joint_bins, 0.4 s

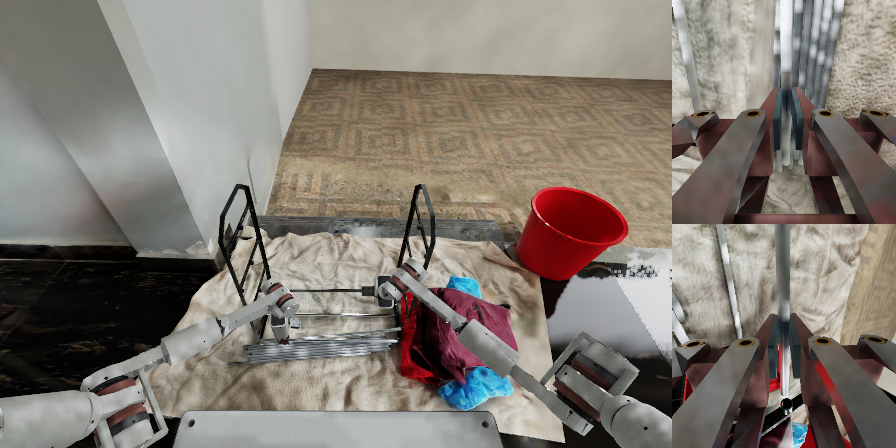R joints 136 -87 -143 -56 13 63 -45, 680 -126 158, 55 -2 -84, 84 1 55, 9. L joints -112 -93 144 -56 -14 71 35, 565 163 62, 6 1 -100, -99 -11 -6, 8. Torso joints 84. Base. Camera 113 1 1029, 71 0 -71, 0 -100 0

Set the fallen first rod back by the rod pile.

128 128 128 128 128 128 128 19 135 138 127 111 128 134 124 0 128 128 128 128
